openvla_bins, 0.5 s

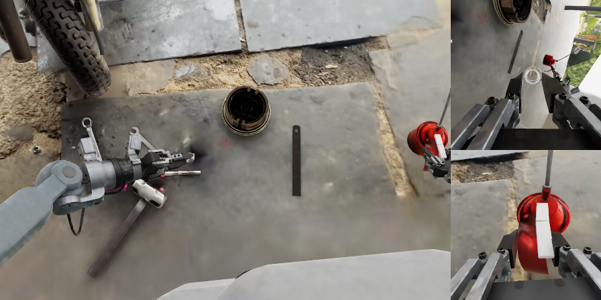R 546 -2 1096, -7 -48 87, 100 -8 3, 36. L -92 21 997, 83 -16 53, 38 -52 -76, 24. Camera 1192, 0 -27 -96

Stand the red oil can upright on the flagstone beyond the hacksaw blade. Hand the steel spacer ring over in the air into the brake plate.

147 135 160 129 130 131 0 179 131 122 137 159 128 0
